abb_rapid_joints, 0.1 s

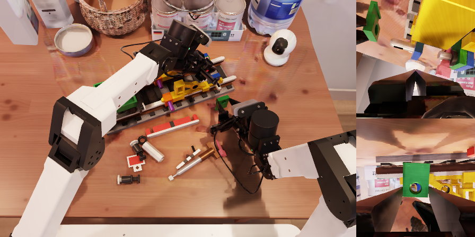R joints 15 108 32 55 -7 -2, 414 -152 60, 85 39 -36, -40 92 4, 36. L joints -35 143 129 -30 25 6, 499 -112 107, 32 -70 -64, 80 56 -21, 0. Camera 3 -4 784, 45 -2 -90, 2 -100 3
T_ROB_R: MoveAbsJ [14.8,107.6,31.9,54.6,-6.5,-1.8], vmax, fine, tool0;
T_ROB_R: g_MoveTo 35.7;
T_ROB_L: MoveAbsJ [-34.9,143.2,129.4,-29.6,24.7,5.8], vmax, fine, tool0;
T_ROB_L: g_MoveTo 0.0;

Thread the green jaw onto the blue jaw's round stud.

T_ROB_R: MoveAbsJ [14.6,111.4,32.3,63.8,-6.0,-4.8], vmax, fine, tool0;
T_ROB_R: g_MoveTo 23.1;
T_ROB_L: MoveAbsJ [-35.0,144.4,130.4,-30.2,25.2,6.3], vmax, fine, tool0;
